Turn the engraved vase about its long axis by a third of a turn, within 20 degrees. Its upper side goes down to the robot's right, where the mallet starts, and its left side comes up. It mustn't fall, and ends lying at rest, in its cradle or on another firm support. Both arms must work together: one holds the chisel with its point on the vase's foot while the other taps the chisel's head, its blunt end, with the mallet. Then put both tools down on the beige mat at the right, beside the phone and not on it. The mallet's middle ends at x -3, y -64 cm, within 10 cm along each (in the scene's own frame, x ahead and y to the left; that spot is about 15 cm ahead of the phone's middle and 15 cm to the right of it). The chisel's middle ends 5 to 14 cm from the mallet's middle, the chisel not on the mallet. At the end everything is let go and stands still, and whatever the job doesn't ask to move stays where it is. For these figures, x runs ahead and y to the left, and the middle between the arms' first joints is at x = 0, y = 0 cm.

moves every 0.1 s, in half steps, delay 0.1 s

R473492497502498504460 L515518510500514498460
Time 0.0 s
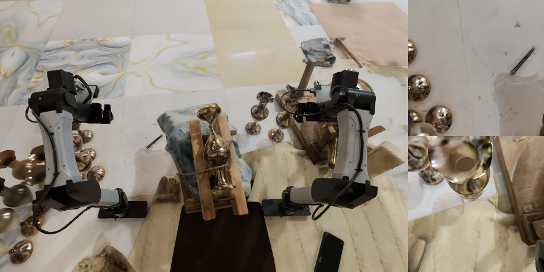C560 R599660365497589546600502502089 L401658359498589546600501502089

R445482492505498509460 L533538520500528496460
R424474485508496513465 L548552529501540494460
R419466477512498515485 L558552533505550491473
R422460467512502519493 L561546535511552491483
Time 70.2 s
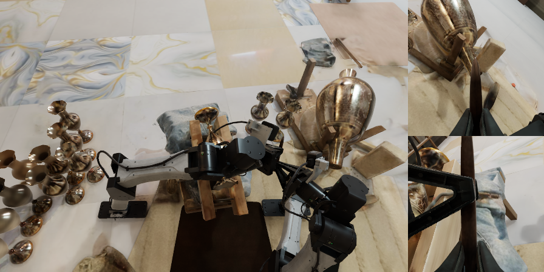C560 R553643309442521579575551542012 L556635315585532541552449432008

R495498495 L506496497
R495498495 L504496500
R495498495 L504496500500500498519
R495498495 L504496500500500498519
L504496500498498496514
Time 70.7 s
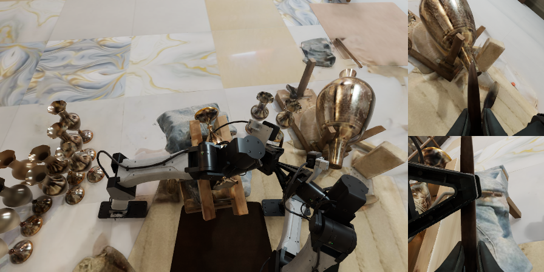C560 R550643306434519573567558546011 L558633315588528539548448429026

R520500518508516485490 L491510507496492504500
R527502525508522483491 L487514508497492506500
R527504525508522483491 L487514508497492506500
R546504529504528481491 L465498496495492507500
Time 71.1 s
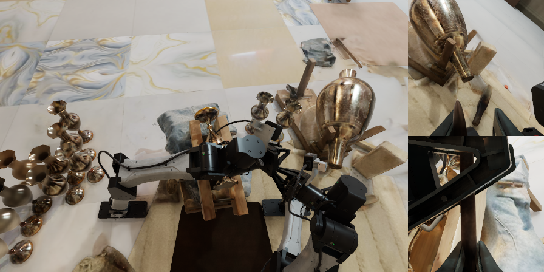C560 R549643305432518571565559548011 L558632314588527539547448429026

R564504533500534480491 L444482482497494506500
R568504532496534482491 L433472478497496508500
R573508554492540485491 L417456476499496506500
R578512581488550487491 L407446477498494504500
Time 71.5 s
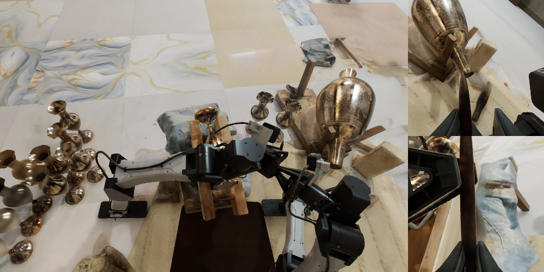C560 R554644307438523575572555542011 L553628310588528538548447430026

R578514594487552489491 L411452478501494506500
R584522601483552490491 L411460480501494508500
R586526597483548490491 L413466482501494510500
R583524585484542488491 L418470484501494510500
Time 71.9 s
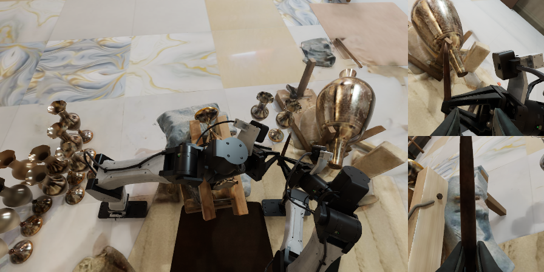C560 R561647318452530582578558524011 L544621306588528538547446430026

R586528578486542486491 L411460482501494508500
R591532572484542484491 L403454481501492508500
R584532561486538486491 L410460486501492508500
R587534556484536486491 L429478496501492508500
